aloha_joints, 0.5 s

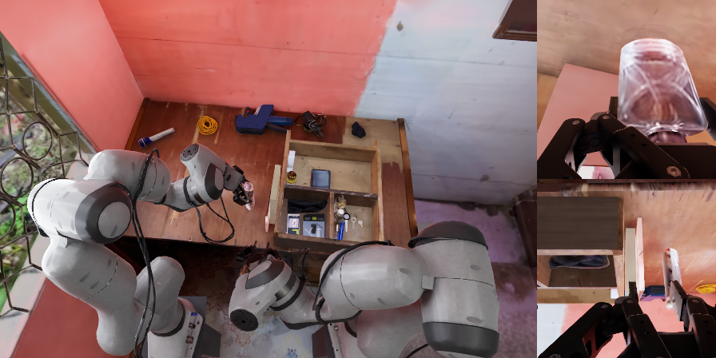R joints 73 -18 8 -162 -61 126 134, 206 11 184, 74 -9 -67, 12 99 0, 36. L joints 59 18 -80 -149 -26 164 87, 436 67 115, 7 -46 -88, 99 17 -1, 75. Camera -134 -18 1224, 49 1 -87, 1 -100 0
[1.024, 0.310, -1.392, -2.599, -0.446, 2.859, 1.512, 0.86, 1.281, -0.321, 0.136, -2.823, -1.061, 2.194, 2.340, 0.41]

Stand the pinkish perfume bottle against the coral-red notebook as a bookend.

[1.024, 0.344, -1.440, -2.631, -0.371, 2.805, 1.626, 0.63, 1.281, -0.321, 0.136, -2.823, -1.061, 2.194, 2.340, 0.41]
